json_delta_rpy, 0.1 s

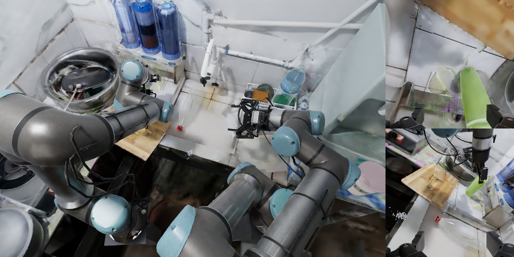R 337 -137 253, 45 69 -57, 86 -17 48, 87. L 619 229 176, 60 3 -80, 0 100 4, 88. Camera -136 36 986, 51 -3 -86, -4 -100 1

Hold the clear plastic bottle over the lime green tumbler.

{"right": {"grip": 1.00}, "left": {"position": {"x": -1.5, "y": -13.1, "z": -11.2}, "rotation": {"roll": -0.6, "pitch": 2.8, "yaw": -2.2}}}
